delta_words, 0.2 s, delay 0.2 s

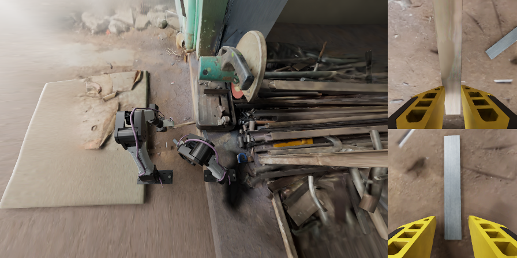R -41 873 144, -35 87 36, 72 0 70, 44. L -185 812 309, 30 95 3, 12 -1 -99, 21. Camera 886, 4 94 35, 100 -4 0

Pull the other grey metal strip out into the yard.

R right 5 up 35 near 3 tipnear 1 tipright 1 open 1 L right 2 down 15 near 1 tipleft 1 close 21
